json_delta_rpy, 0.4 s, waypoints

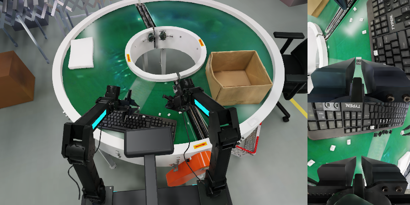R 411 -90 110, 27 56 -78, 15 77 61, 10. L 412 71 121, 34 -60 -72, -75 29 -60, 9. Camera -143 -8 961, 57 -1 -82, -6 -100 -3

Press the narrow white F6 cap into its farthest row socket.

{"right": {"position": {"x": 8.1, "y": -14.0, "z": -41.5}, "rotation": {"roll": -29.6, "pitch": 4.1, "yaw": 34.2}, "grip": 0.11}, "left": {"position": {"x": 9.4, "y": 15.9, "z": -52.6}, "rotation": {"roll": 26.2, "pitch": 16.6, "yaw": 16.4}, "grip": 0.00}}
